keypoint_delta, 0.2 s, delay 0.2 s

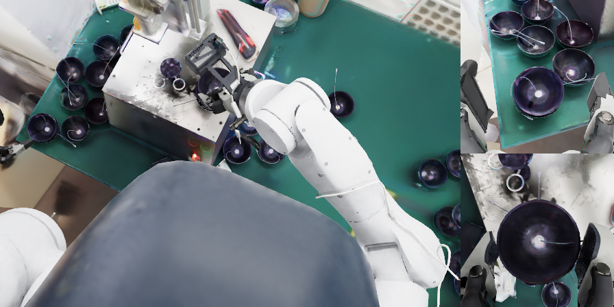R -28 696 278, -51 71 49, 71 2 70, 78. L -522 853 229, 62 31 72, 76 0 -65, 96. Camera 978, 0 98 19, 100 0 0

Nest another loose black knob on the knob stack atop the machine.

R490526510527500526469500469 L500500500504500497497500503
